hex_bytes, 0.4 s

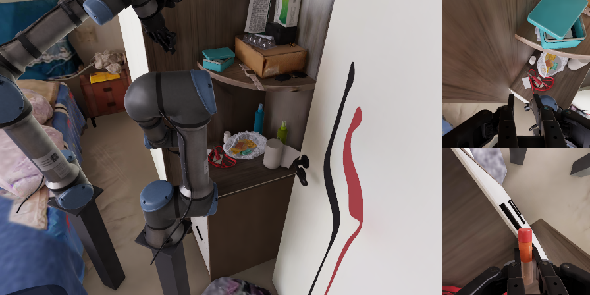R -126 941 1016, 0 100 0, -98 0 18, 17. L -194 384 1069, 26 88 40, 83 1 -56, 26. Camera 957, 0 62 78, 100 0 0

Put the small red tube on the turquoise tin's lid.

800800800800800800FFF54E4226EC7278339611EA
